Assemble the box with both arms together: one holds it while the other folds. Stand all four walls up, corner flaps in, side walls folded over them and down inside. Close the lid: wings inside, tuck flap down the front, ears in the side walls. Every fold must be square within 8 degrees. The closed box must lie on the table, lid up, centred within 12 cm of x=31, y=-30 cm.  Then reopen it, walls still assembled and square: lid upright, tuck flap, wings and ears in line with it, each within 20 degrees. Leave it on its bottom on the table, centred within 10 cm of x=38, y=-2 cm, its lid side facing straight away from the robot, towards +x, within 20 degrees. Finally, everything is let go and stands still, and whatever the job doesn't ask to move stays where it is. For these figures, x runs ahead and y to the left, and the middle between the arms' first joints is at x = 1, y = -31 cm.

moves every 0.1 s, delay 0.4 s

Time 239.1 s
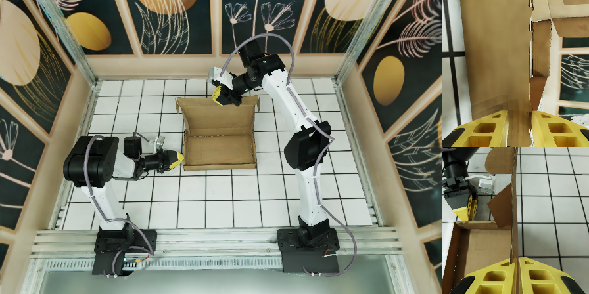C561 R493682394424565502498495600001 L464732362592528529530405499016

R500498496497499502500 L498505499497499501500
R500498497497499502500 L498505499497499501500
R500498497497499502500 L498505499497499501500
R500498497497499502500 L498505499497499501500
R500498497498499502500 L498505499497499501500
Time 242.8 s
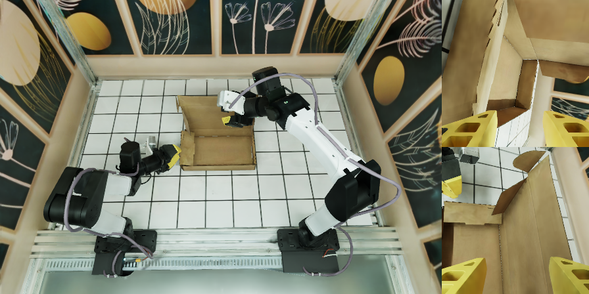C561 R503674375430559540509452587050 L463719363573532561526405518035

R530498518538522489500 L506439519519479488500
R528497519538523490500 L507439520519478487506
R528494521539523491500 L508437522520478487500
R527491522539523492505 L510436525520478486506
R528488522539523493506 L510436527520478485500
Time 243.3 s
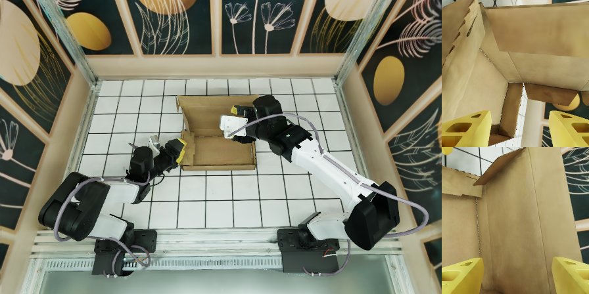C561 R509683372444552564508426567052 L468714367557528577522404518044

R526486521538523495505 L509438525519479484506
R525486519535522496500 L508440521518481484500
R524487516530521497500 L507442518517484484500
R523480512524518500500 L505447514516490485500
R522477509522517502500 L505450512515492486500
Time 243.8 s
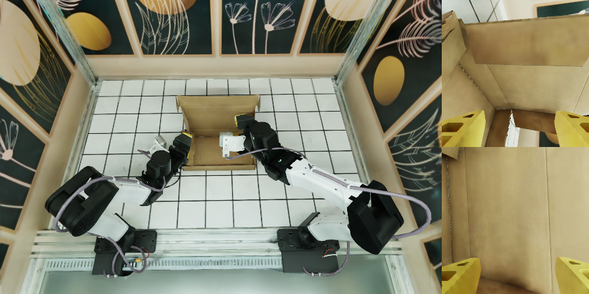C561 R513692375458533584502407538058 L473709372535520591518403515054

R522480507519516502500 L506453511514494486500
R523490504517516500500 L511452510514495486500
R523495503516516499500 L512452510513496486500
R523494502516516500500 L512453510513496486500
R523491502515515501500 L510455509512497486500
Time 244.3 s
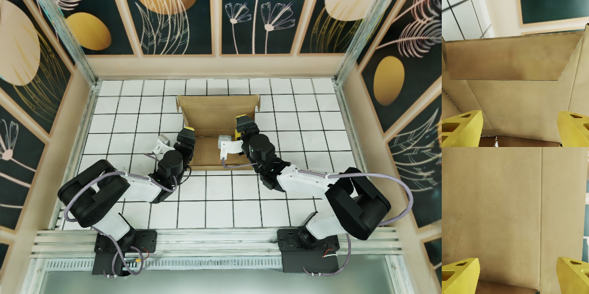C561 R514693379466514593499401515059 L473704375518513597514402511056

R523486501512514503500 L509459507511499487500
R522483500510513504500 L507461506511501487500
R522485499508513504500 L508462505511502488500
R522490499506513503500 L509463505511503488500
R521493498504513503500 L510462505510504488500
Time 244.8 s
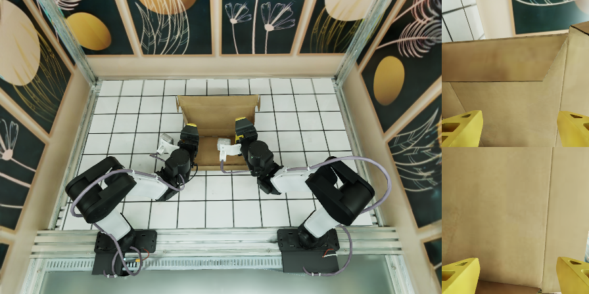C561 R515696380470506595495400505059 L475702377511510599511401509056

R521495498503512502500 L509466504509504489500
R519496499502511502500 L507474502507504492500
R517495501502510502500 L504481500505503494500
R513494501502508502500 L502486500504503496500
R510495501502506502500 L501490500503502497500
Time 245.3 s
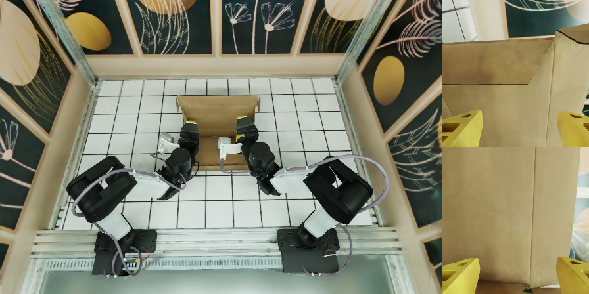C561 R516694380473502596497400501059 L476696379510504599505400503056

R507497500501504501500 L500495500
R504498500
hold
L499502500
L499502500
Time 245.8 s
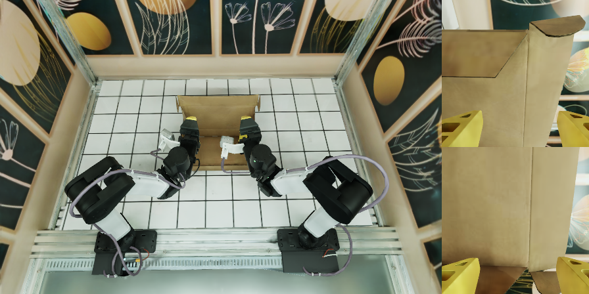C561 R520693380480499598499400499059 L477692378514499599500400499056

L499502500
L499502500
L499502500
L499502500
L499502500
L499502500
L499502500
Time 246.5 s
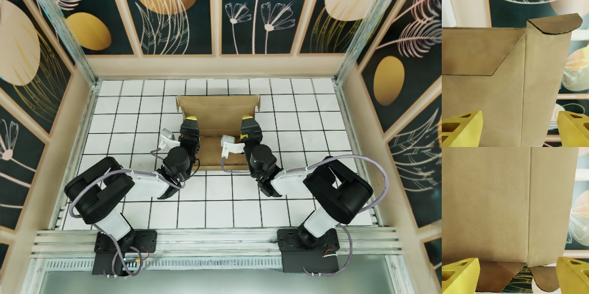C561 R521692380481499598499400499059 L477692378514498599500400498056

R498501507499501499500 L499504512499500501500
R497501514 L500505524499501501500
R498500523 L499504531
R499500530 L502509531497503502500
R504503527 L498513520496504503500
R506507519 L493515512496504503500
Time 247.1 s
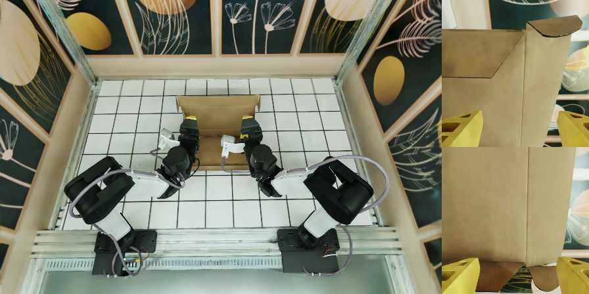C561 R520692380481498598499400498059 L475690382512497599499400497056

R505507512498498498500 L489517507496503503500
R505507510498498499500 L486516504496503503500
R508507508498498499500 L485516500496503503500
R512507506498498499500 L485516497496503502500
R514507504498498499500 L486511495497503502500
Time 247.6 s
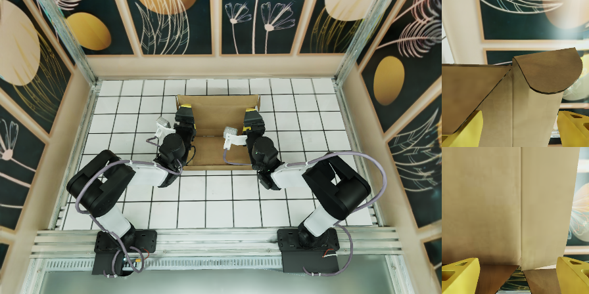C561 R524691387484497599500400497059 L471689390512496599498400496056

R514506502498498499500 L487509495497503501500
R512502501 L487509495497503501500
R512501501 L488510495497503501500
R511502502 L489512497496502501500
R510503504 L490512498496502501500
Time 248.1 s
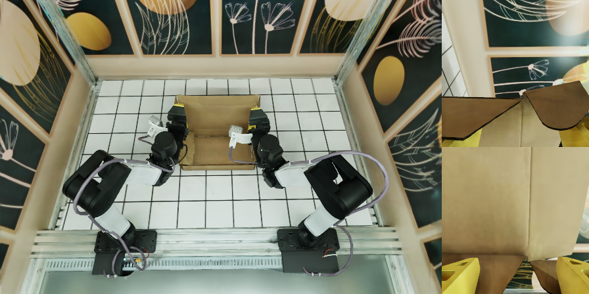C561 R530692388485499599499400499059 L464690390513497599500400497056

R506503504 L494512498496502501500
R505504504498497500500 L494512498496502501500
R505504505498497500500 L495513499496502501500
R504504504 L495513499496502501500
R503504504 L496513499496502501500
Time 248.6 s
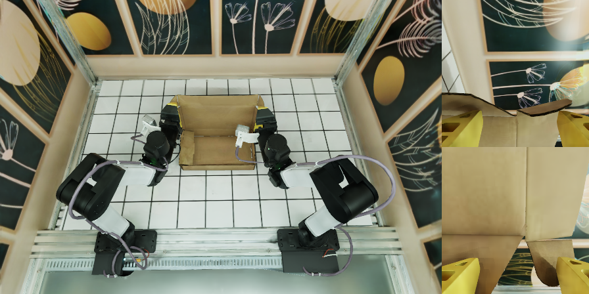C561 R534691389485498599499400498059 L460689391513497599499400497056

R502504505 L497513499496502501500
R503503506 L497513500496502501500
R504503506 L497513500496501501500
R502503506 L498512500496501501500
R500502506 L499512500496501501500
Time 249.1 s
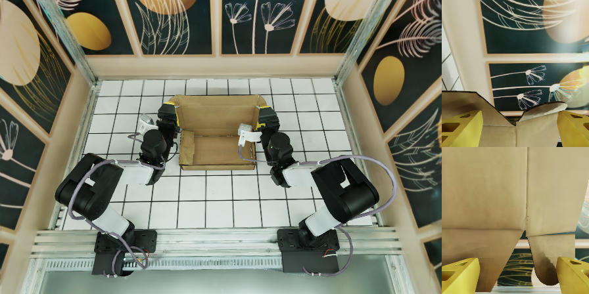C561 R535691390483498599499400498059 L458689392514497599499400497056

R500502505 L500512500496501501500
R500502505 L500512500497501501500
R500502505 L501511500497501501500
R499502505 L501511500497501501500
R499501505 L501511500497501501500
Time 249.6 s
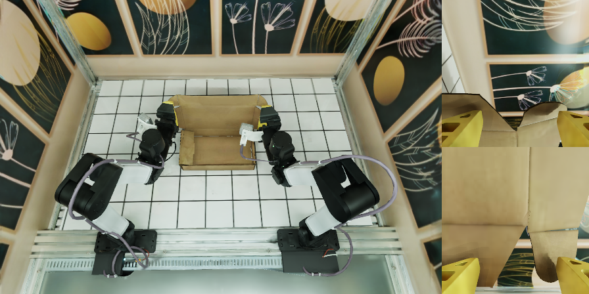C561 R536692391483499599499400499059 L457690392514497599499400497056

R498501504 L500511500497501501500
R498500504 L500511500497501501500
R499500503 L500511500497500501500
R499502502 L500510499497500501500
R500503501 L500508499
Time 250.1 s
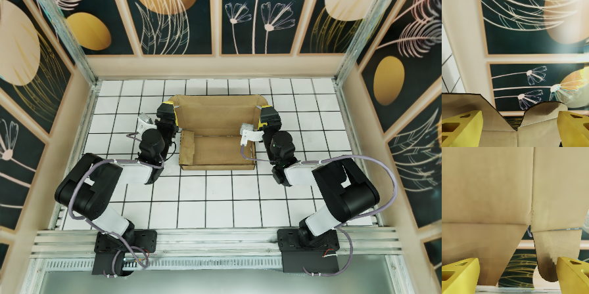C561 R537692391482500598498400499059 L457690393515497599499400497056

R500502501 L500504499
L500502499
hold
hold
hold
